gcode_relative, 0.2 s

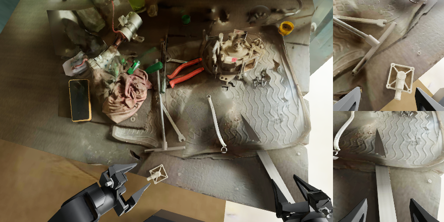R 482 -202 53, 78 33 -53, 40 -92 2, 50. L 418 160 64, 60 -46 -66, -64 -77 -4, 63. Camera 455 -18 574, 29 26 -92, 21 -96 -20

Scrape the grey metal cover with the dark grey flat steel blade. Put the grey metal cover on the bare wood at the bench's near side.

T1 G91 G1 X7.3 Y6.7 Z-4.1 A-0.2 B1.5 C4.5 S49.9
T2 G91 G1 X-0.9 Y-12.5 Z-4.9 A1.0 B3.3 C-6.7 S63.4
